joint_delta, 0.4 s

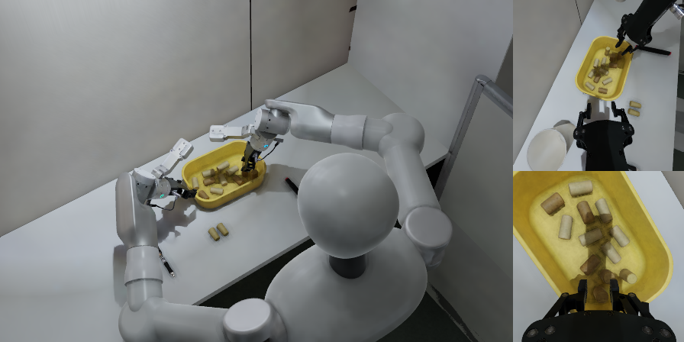R joints 92 24 -99 -67 63 60 24, 579 -79 102, 29 18 -94, 83 -53 16, 26. L joints -61 34 50 -70 -15 44 -64, 577 122 125, 28 -58 -76, -90 -43 0, 48. Camera -460 494 1695, 51 -30 -81, -51 -86 0

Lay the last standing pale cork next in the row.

R552350313773377365814499 L500500500500500500500499
